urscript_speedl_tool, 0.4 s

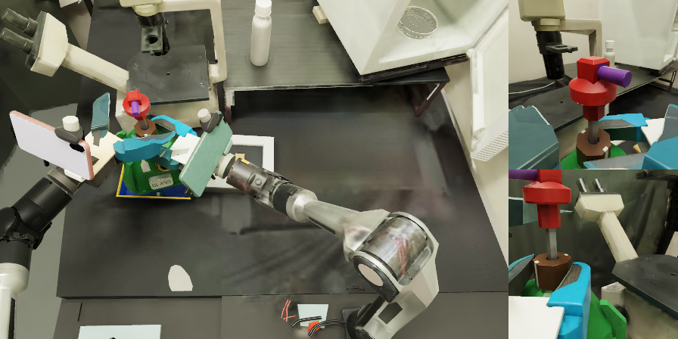R -192 615 396, -87 -1 49, 49 0 87, 43. L -193 551 401, 52 5 86, 86 0 -52, 19. Camera 846, 4 89 46, 100 -5 0

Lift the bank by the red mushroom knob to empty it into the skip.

speedl(in_tool([0.003, 0.000, 0.002, 0.00, 0.01, 0.00]), a=5) # right
rq_move(145) # right
speedl(in_tool([-0.002, 0.000, -0.001, 0.00, 0.00, 0.00]), a=5) # left
rq_move(232) # left
